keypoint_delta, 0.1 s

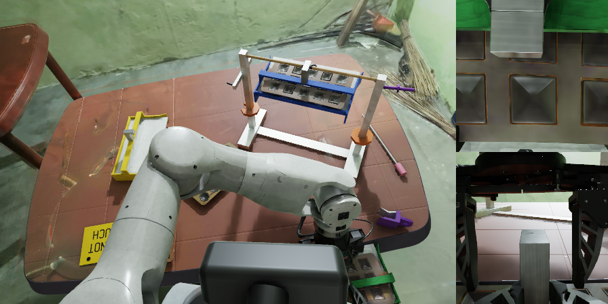R 155 813 150, -14 4 99, 99 0 14, 14. L 139 836 221, 4 97 -25, -99 0 -15, 82. Camera 851, -12 82 56, 99 14 0

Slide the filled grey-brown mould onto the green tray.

R500500500514500502486500498 L501499503494500501503501502
